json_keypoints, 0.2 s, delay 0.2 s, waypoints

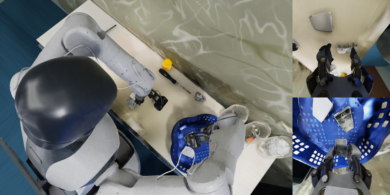R 424 -344 71, -9 5 -99, 50 86 0, 38. L 323 10 62, 0 0 -100, -98 -18 0, 55. Camera 125 -229 1137, 19 21 -96, 73 -68 0
{"right": {"points": [434.6, -350.6, 189.9, 408.9, -369.2, 70.6, 438.1, -319.2, 70.6]}, "left": {"points": [323.7, 11.1, 182.3, 286.4, 3.9, 62.5, 360.1, 17.1, 62.2]}}

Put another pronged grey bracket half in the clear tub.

{"right": {"points": [435.4, -351.7, 181.9, 419.9, -354.2, 62.6, 430.0, -336.9, 62.6]}, "left": {"points": [323.5, 11.0, 176.3, 286.1, 3.9, 56.5, 360.4, 17.1, 56.2]}}
